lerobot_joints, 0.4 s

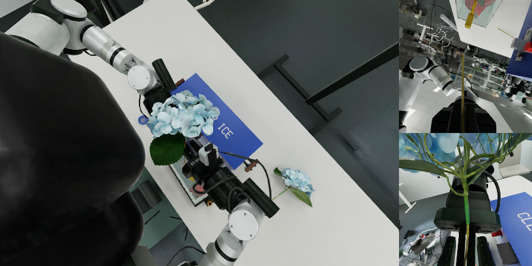R joints -14 -32 2 -124 -103 78 -139, 219 -44 351, -10 97 -23, 96 3 -27, 24. L joints -46 61 -58 -123 117 26 -38, 207 -35 313, -11 -94 -31, 94 0 -34, 3. Camera 202 -124 894, 12 18 -98, 82 -58 0
{"right_j1.pos": -13.7, "right_j2.pos": -31.7, "right_j3.pos": 1.6, "right_j4.pos": -124.0, "right_j5.pos": -103.4, "right_j6.pos": 78.4, "right_j7.pos": -139.2, "right_grip.pos": 27, "left_j1.pos": -45.5, "left_j2.pos": 61.4, "left_j3.pos": -58.0, "left_j4.pos": -123.5, "left_j5.pos": 117.0, "left_j6.pos": 25.6, "left_j7.pos": -37.8, "left_grip.pos": 3}

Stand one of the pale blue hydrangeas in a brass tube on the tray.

{"right_j1.pos": -13.0, "right_j2.pos": -31.0, "right_j3.pos": -1.7, "right_j4.pos": -123.6, "right_j5.pos": -104.4, "right_j6.pos": 81.5, "right_j7.pos": -139.4, "right_grip.pos": 29, "left_j1.pos": -45.5, "left_j2.pos": 61.4, "left_j3.pos": -58.0, "left_j4.pos": -123.5, "left_j5.pos": 117.0, "left_j6.pos": 25.6, "left_j7.pos": -37.8, "left_grip.pos": 0}
